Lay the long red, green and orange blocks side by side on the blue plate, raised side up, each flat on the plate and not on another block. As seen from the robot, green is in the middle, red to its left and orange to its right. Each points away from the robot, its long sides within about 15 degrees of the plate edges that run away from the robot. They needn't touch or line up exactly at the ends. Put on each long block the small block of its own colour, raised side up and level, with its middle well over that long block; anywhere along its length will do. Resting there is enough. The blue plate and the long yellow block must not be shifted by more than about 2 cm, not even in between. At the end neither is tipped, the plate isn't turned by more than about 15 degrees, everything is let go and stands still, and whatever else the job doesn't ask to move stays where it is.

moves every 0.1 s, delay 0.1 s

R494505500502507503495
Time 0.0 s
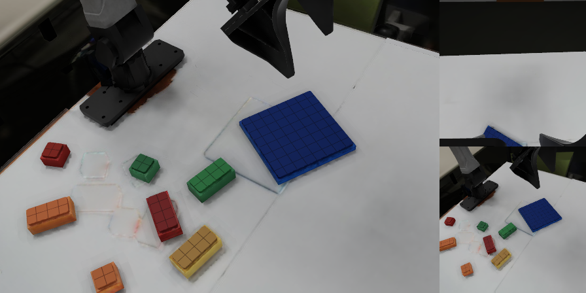C552 R517591350559564451437498422073

R488509499505515505495
R482514498507521508493
R479519499510525510500
R476524500512526511500
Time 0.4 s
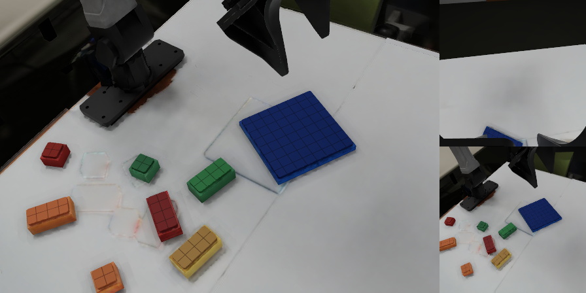C552 R516591349552566446429499430065

R474528501513527512500
R472528502514528512500
R473526502514528511500
R473524503514528510500
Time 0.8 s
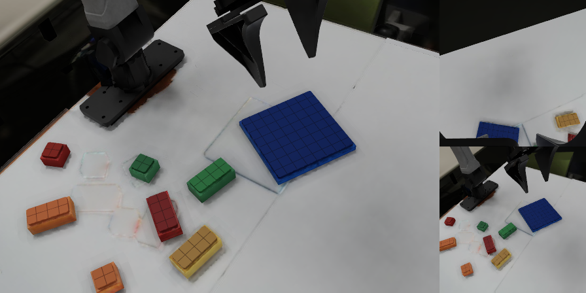C552 R511597348534575443414500449064

R473524503514528509500
R472524503514528509500
R472524502514528508500
R473524503514527507500
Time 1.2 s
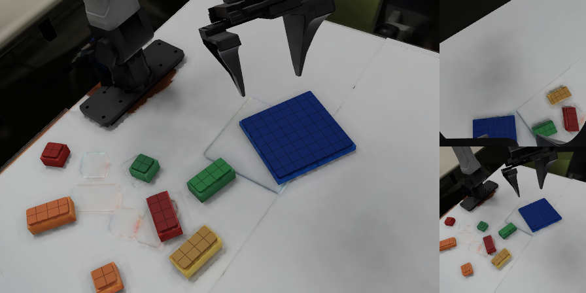C552 R505602348516583447404501472064

R474523504515527506500
R475523504515527505500
R477522504515527504500
R478523506515526503500
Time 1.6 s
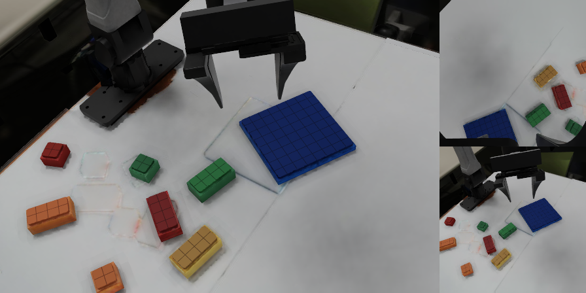C552 R499608347501590456400500498064

R480523508516526502500
R482523509516526500500
R483525510517526499500
R483527511517525498500
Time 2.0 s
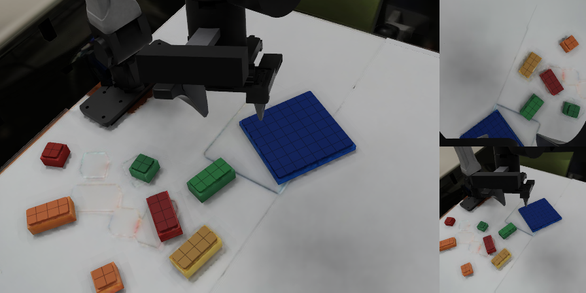C552 R493612346492594466403500524064

R483530512518525498500
R484531514518525498500
R486530513518525497500
R488530513517524495500
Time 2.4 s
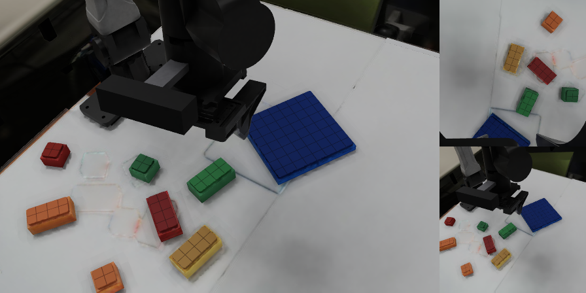C552 R488618346490597480412501548064

R490529512517524494500
R492530511515525493500
R496528509514524492500
R499523507510518494500
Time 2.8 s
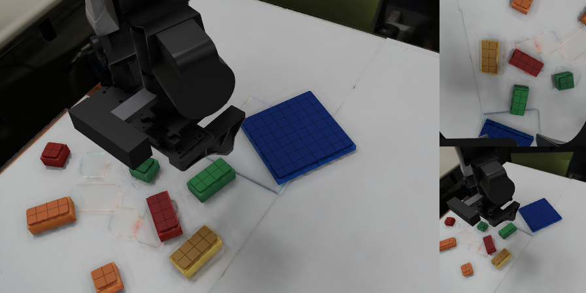C552 R484625348493600494427499568064

R500520506508511496500
R501519505505506498500
R500520505505504499500
R498520506505503500500
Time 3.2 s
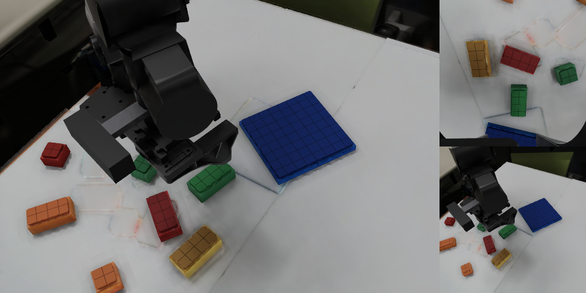C552 R484629349497600498435499576064

R497519505505502500500
R496519505505502500500
R496519506505502501500
R497517507505501501500
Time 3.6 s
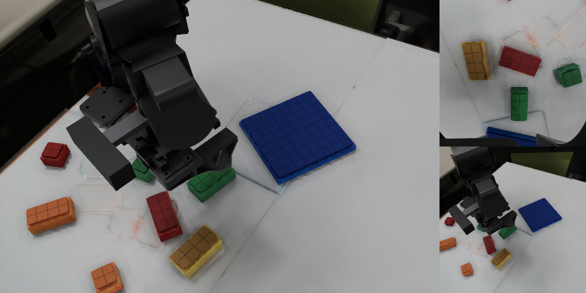C552 R484632348498600499436500577064

R497514507505501501500
R497511507505501501500
R497510507505501501500
R497510508505501501500
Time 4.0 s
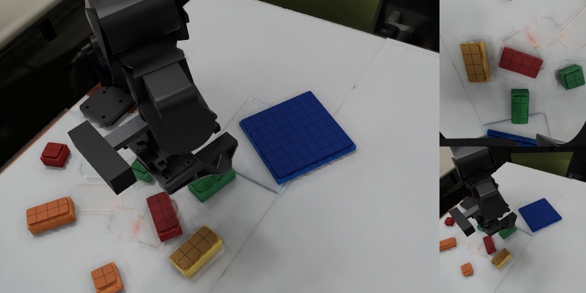C552 R484633348498600498436500577064

R497510508505501501500
R497509507505501501500
R498505505503501501500
R499502503
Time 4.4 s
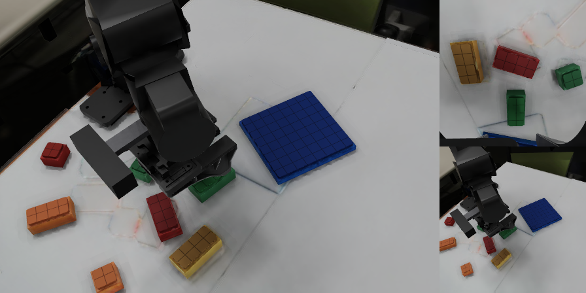C552 R483635350497600502437497577064

hold
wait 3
R499502501
R497505501500499500500
R496513500
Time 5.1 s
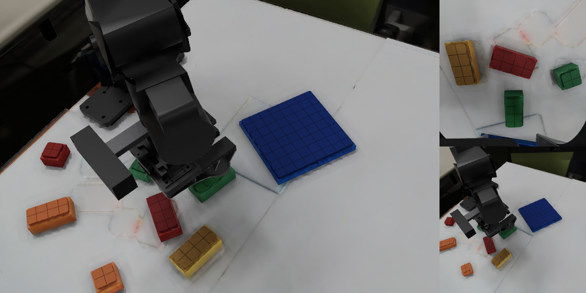C552 R483636351497600503437495578064

R496519498499498499500
R497521496498497499500
R500521495498497499500
R502521493498497499500
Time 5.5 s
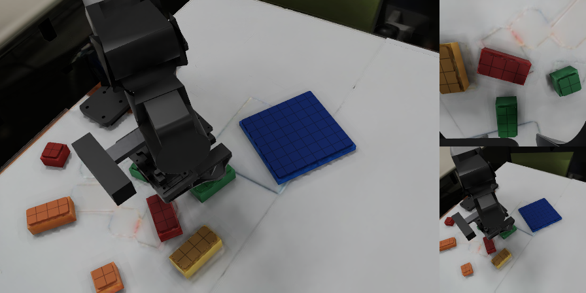C552 R481642352496600505438494578064

R502523492497498499500
R502521493497498499500
R502519493497498499500
R502511492497498499500
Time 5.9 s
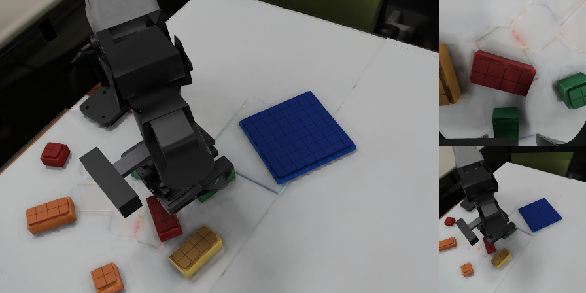C552 R481648352496600505437493578064

R502506492497498499500
R502503494498498499500
R501502496
R500502497499498500495
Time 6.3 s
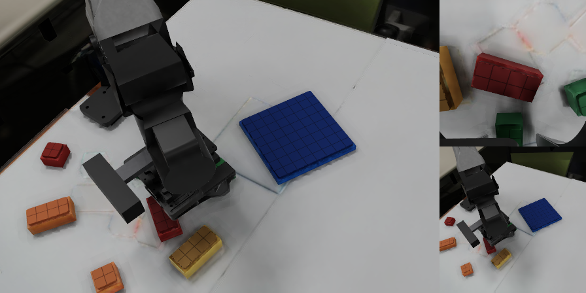C552 R481650351497600504437495578064

R500502497499498500495
R500502498499498500490
R500501498500498500490
R500500499500499500490
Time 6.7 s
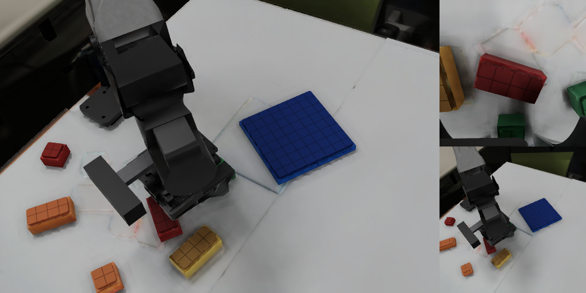C552 R481650351497600503436496577049

R499500499500500500490
R500499499499500500490
R500499499499500500490
R500499499500500500490
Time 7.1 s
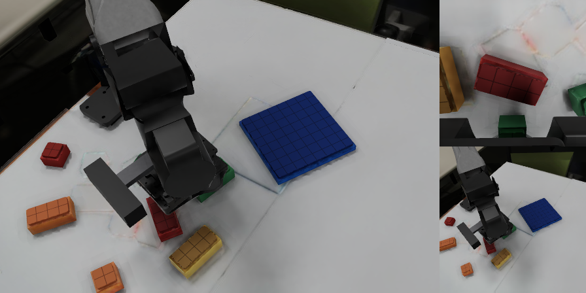C552 R481651351497600503436496576031

R500499500500500500490
R500499500500500500490
R500499500500500500490
R500499500500500500495
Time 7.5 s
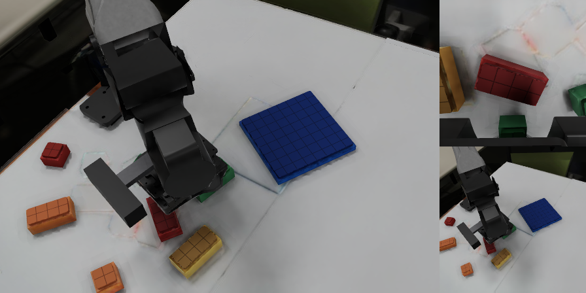C552 R481651351497600503436496576028

R500499500500500500495
R500485500500500500495
R500472500500500500505
R503462500499495500500
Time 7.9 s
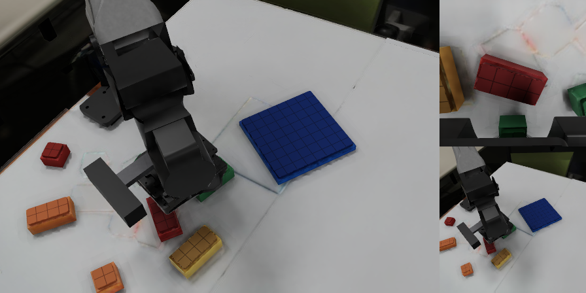C552 R481650351497600504436495576028

R506457501498490499500
R511466508499483500500
R515477516501478501500
R518487521502474501500
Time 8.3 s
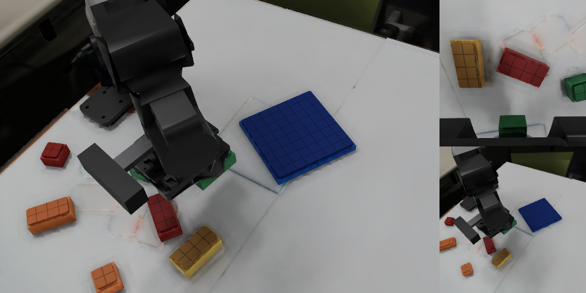C552 R484639349498600501429498570028

R518491520502474501500
R519494517501474501500
R521496515501474501500
R521498514501473501500
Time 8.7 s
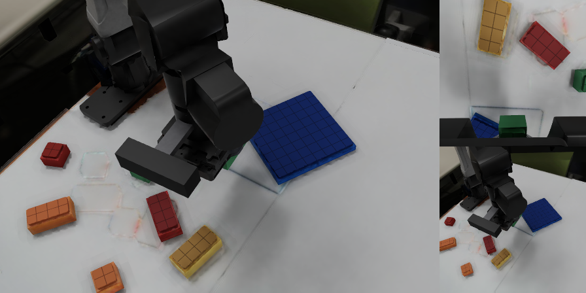C552 R491637355497600501412497548028

R520499514501474501500
R520499514501474501500
R521499514500474501500
R521499513500473500500
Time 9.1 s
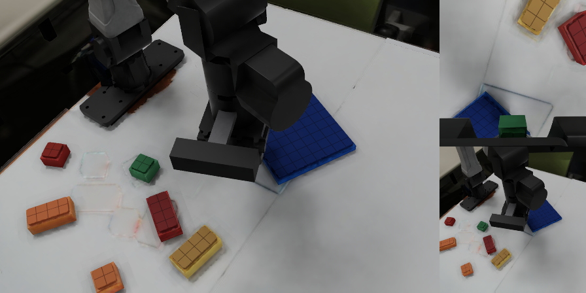C552 R498637360497600501403497523028

R521499513500473500500
R521500513500474501500
R522501513501474501500
R521503513501474501500
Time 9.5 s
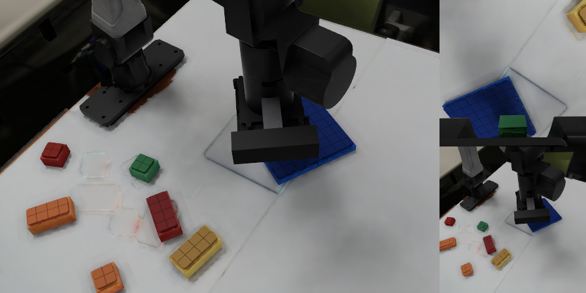C552 R506637364497600500400497495028

R519505513501474501500
R515511511500475501500
R513514508500477500500
R510514504500482500500
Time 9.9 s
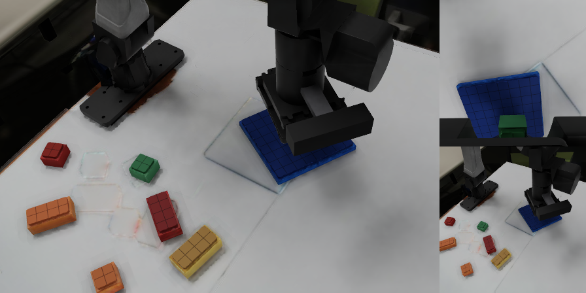C552 R512639368496600500405496470028

R507514500499489499500
R506513498499494499500
R504513499499497499500
R502514501
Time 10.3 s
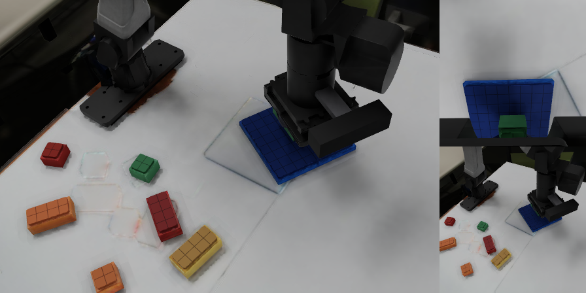C552 R514642368497600499409497460028

R499516502
R500515502
R500515502
R500511502
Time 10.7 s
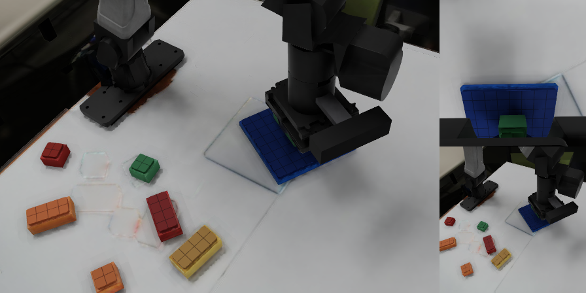C552 R514645368497600499409497459028

R500509502
R500506502
R500506502
R499506503
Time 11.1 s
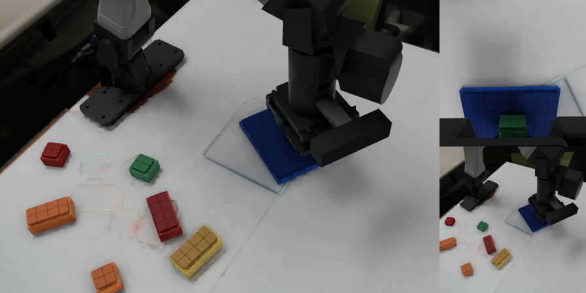C552 R514646368498600499409497459028

R499506503
R499505503
R499503502
hold
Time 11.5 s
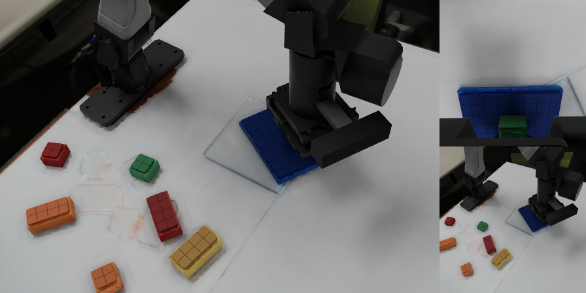C552 R514647369497600499409497458028

hold
hold
R500500500500500500514
R500500500500500500513
R500500500500500500509
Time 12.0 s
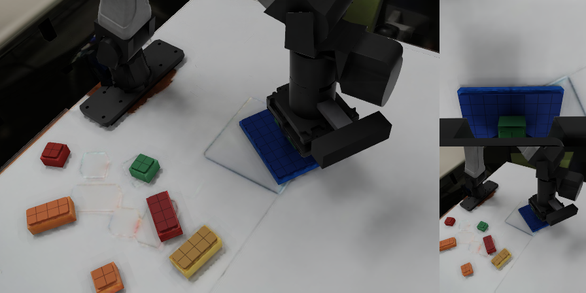C552 R514648369497600499409497458037

hold
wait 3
R500482500
R499465500
R489460491
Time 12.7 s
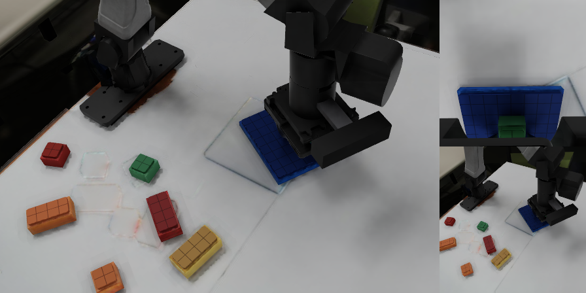C552 R514647369496600500409496458039

R479459483
R469463478499501498500
R461472475
R461480474500501499500
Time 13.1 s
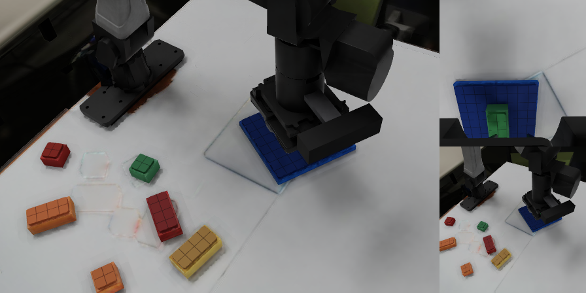C552 R508639364496600500409496459039

R461486475
R470490484
R469491485500498500515
R468491483499498499515
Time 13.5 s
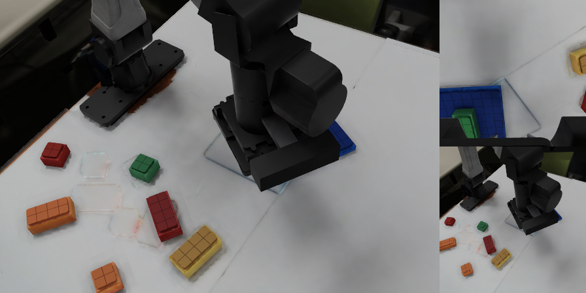C552 R497636356496600501408497462043

R463491478499499499507
R469491482
R470491482
R469491481498498499500
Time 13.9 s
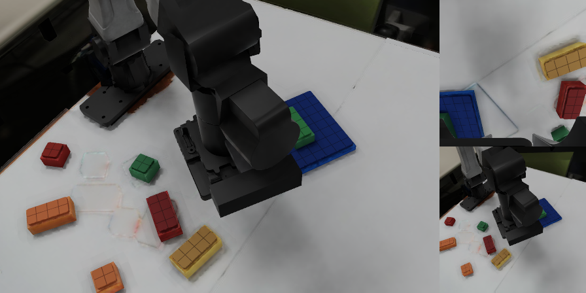C552 R487636350496600502407497463053

R465491478
R472491482498500499500
R476492483
R479493484
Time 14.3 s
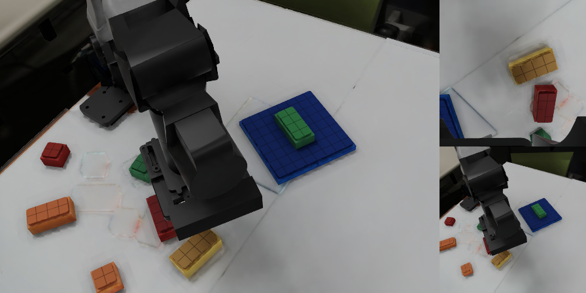C552 R478636344496600502407497464053

R479493483
R480494482498500499500
R488495486
R492499489
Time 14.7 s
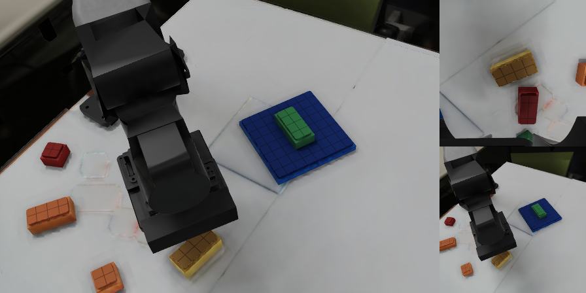C552 R471636341497600501407498464053

R494501490
R494502490
R494503489
R494504489
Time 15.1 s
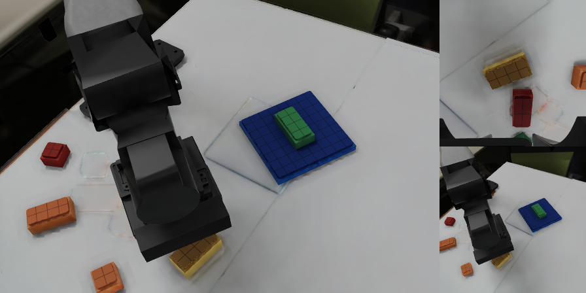C552 R470637339497600502407498463053

R494505490
R494505491
R495503494
R497501496
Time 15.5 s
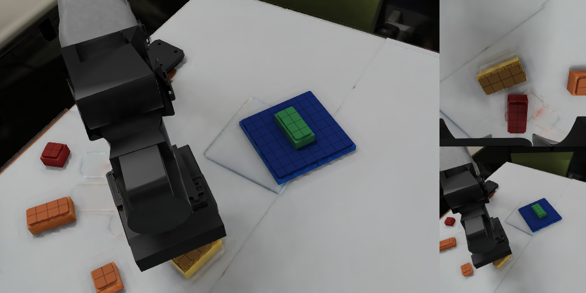C552 R468639337497600501407498463053

R497500498
R498500498
R498500498
R498500499
R498500499
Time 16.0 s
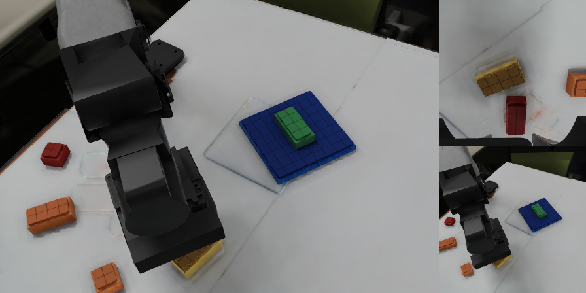C552 R468639337498600500407498463053

hold
hold
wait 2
R498511500500501500500
R496521500
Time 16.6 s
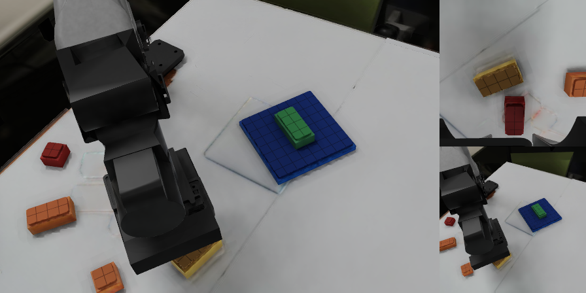C552 R468639336498600500407498463053

R496527501
R498528499
R501522496
R502517494497500499500
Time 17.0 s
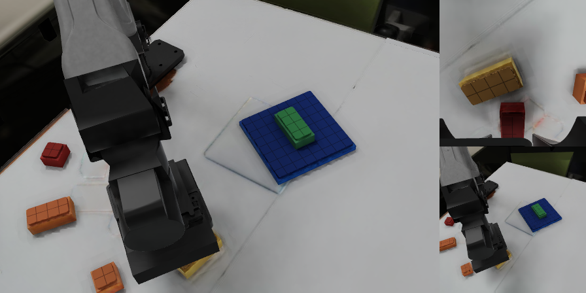C552 R466647338497600503407498464053

R502509494497500499500
R502504495
R501501496
R501501498
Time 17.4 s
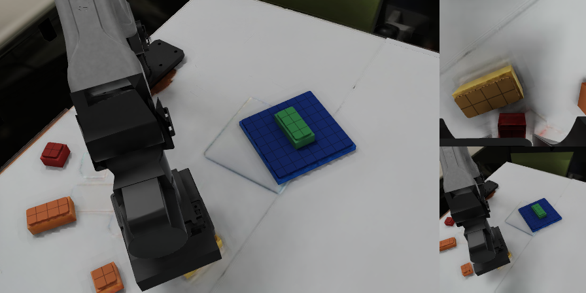C552 R466650337497600501407498464053

R500500499500500500495
R500500500500500500495
R500500501500500500490
R500500500500500500490
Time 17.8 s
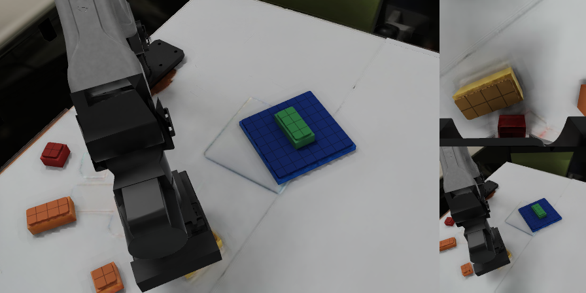C552 R466650337498600500407498464045

R500500501500500500490
R500500501500500500490
R500500501500500500490
R500500500500500500490
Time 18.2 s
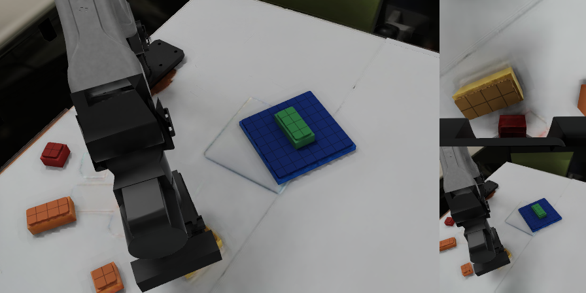C552 R466650337498600500407498464030

R500500500500500500490
R500500500500500500495
R500500500500500500495
R500486500500500500495
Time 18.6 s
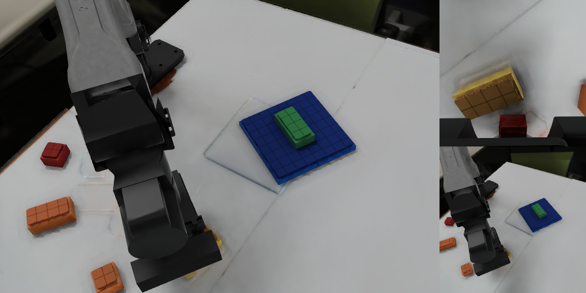C552 R466650337498600500407498464028

R500471500500500500505
R509455506
R519442509
R530449517497499499500
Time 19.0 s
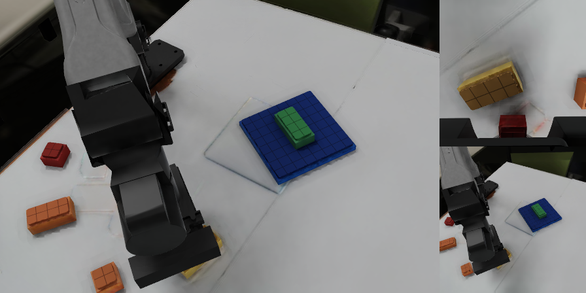C552 R467645337497600502407498464028

R538463524
R538478530
R527486524502503501500
R527488521500504500500
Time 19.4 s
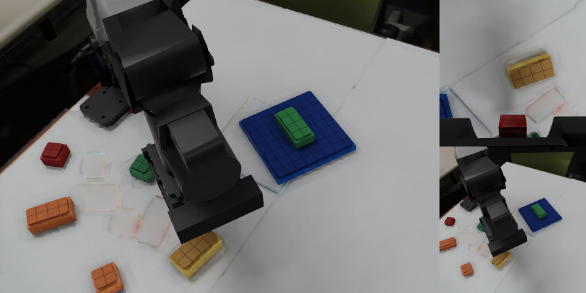C552 R478636344497600500409498459028

R531488522499504499500
R537489524499503499500
R531489520498503499500
R531489519498504499500
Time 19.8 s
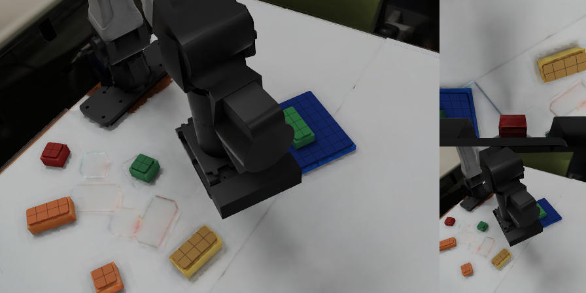C552 R488636350496600501409497458028

R532489519498505499500
R538489522498504499500
R533490518498503498500
R533491517498504498500
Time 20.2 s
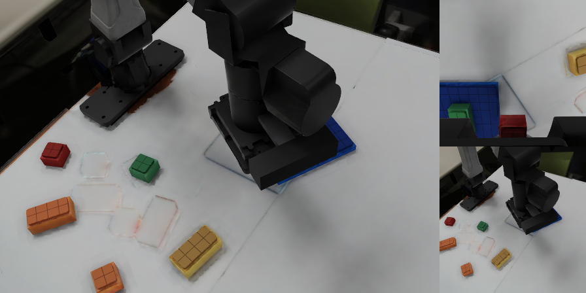C552 R498635357496600501410497457028

R534494518499504499500
R539495520499504500500
R534496517
R532498518500503500500
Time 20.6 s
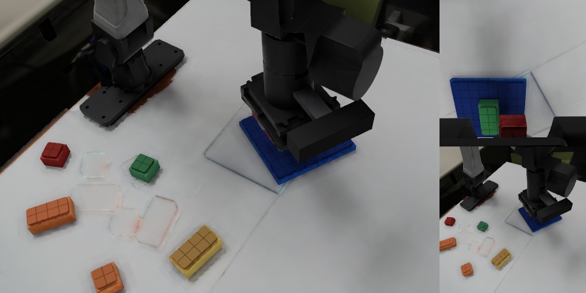C552 R508635364497600500410497456028

R533500519500504500500
R537502521500503500500
R530500516
R524506512499503499500
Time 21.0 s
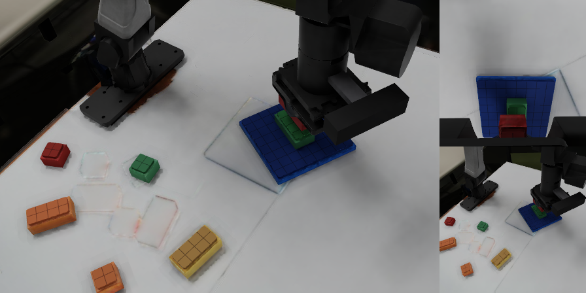C552 R518637370496600500411496455028

R519511508499504499500
R518514506499503498500
R517514506
R513513504
